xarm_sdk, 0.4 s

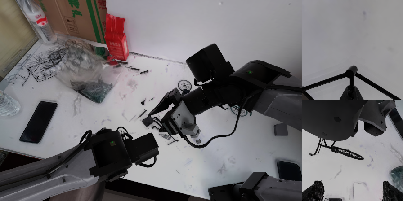R 222 -141 191, -9 77 -63, 70 50 51, 54. L 167 -7 40, 20 11 -97, 55 -83 2, 2. Camera 78 -73 576, 48 -14 -87, -15 -99 7
right.set_servo_cartesian([222.5, -141.4, 191.2, 141.3, -35.6, 150.7])
right.set_gripper_position(485)
left.set_servo_cartesian([166.8, -7.2, 39.9, 179.1, -13.1, 33.7])
left.set_gripper_position(16)

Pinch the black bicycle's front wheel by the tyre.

right.set_servo_cartesian([224.1, -141.3, 190.2, 141.5, -35.5, 150.5])
right.set_gripper_position(486)
left.set_servo_cartesian([169.3, 8.2, 19.0, 180.9, -16.1, 36.5])
left.set_gripper_position(0)
